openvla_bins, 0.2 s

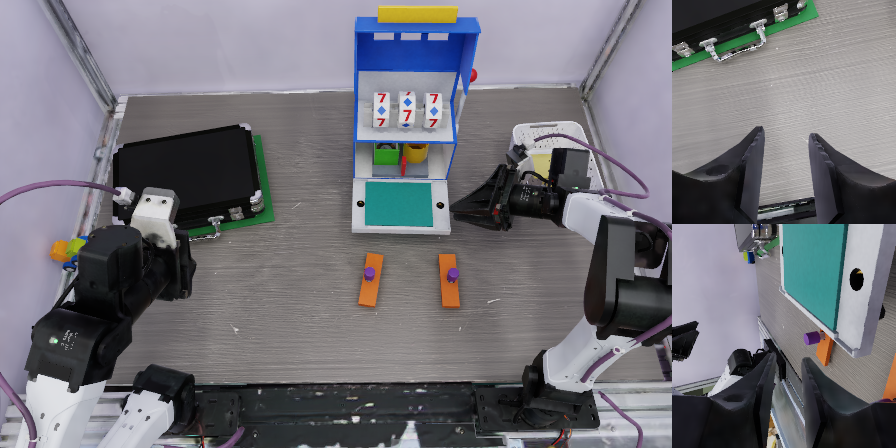R 225 -27 970, -85 -15 51, 38 50 78, 19. L -237 55 803, 14 -43 89, 99 12 -10, 33. Camera 970, -2 -49 -87

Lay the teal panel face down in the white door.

128 128 128 127 128 128 56 128 128 128 128 128 128 99
